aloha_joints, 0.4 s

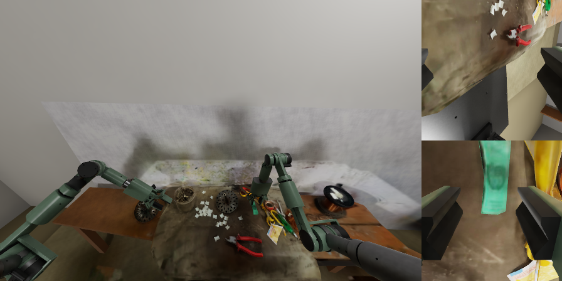R joints 133 -94 -77 -74 -1 114 4, 584 -274 69, 1 0 -100, 4 -100 0, 41. L joints 63 70 -75 -103 -78 84 -41, 477 206 207, -8 -76 -65, -8 -64 76, 73. Torso joints 395. Base. Camera 98 0 805, 85 -1 -53, 0 -100 1
[1.105, 1.218, -1.314, -1.797, -1.363, 1.461, -0.714, 0.97, 2.317, -1.632, -1.343, -1.295, -0.011, 1.991, 0.070, 0.55, 0.395, 0.000, 0.000, 0.000]

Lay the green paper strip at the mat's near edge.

[1.105, 1.218, -1.314, -1.797, -1.363, 1.461, -0.714, 1.00, 2.293, -1.632, -1.337, -1.173, -0.010, 1.879, 0.069, 0.59, 0.395, 0.000, 0.000, 0.000]
